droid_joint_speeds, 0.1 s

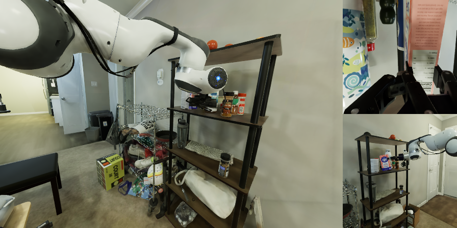R joints -6 36 -3 -67 95 124 -102, 884 51 140, 67 74 -10, -74 67 0, 31. Camera 289 -379 124, 67 71 -20, 73 -68 5

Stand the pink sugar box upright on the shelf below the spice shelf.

[-0.02, -0.05, 0.01, -0.08, 0.00, -0.01, -0.03, 1.00]
